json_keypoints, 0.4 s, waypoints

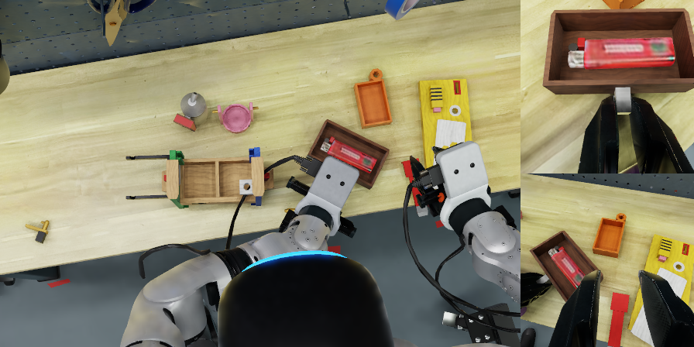R 252 -201 122, 79 23 -57, 28 -96 -1, 29. L 251 -93 14, 59 -40 -70, -55 -83 0, 10. Camera 103 32 1029, 17 -2 -99, -11 -99 0
{"right": {"points": [157.6, -229.4, 190.4, 245.1, -177.9, 121.9, 258.7, -224.5, 121.5]}, "left": {"points": [179.6, -45.0, 98.4, 242.5, -105.0, 14.4, 258.9, -80.3, 14.3]}}

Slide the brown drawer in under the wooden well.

{"right": {"points": [157.7, -229.3, 190.4, 245.2, -178.0, 121.9, 258.8, -224.2, 121.6]}, "left": {"points": [163.2, -37.8, 166.0, 230.5, -92.4, 82.4, 241.1, -75.5, 82.4]}}
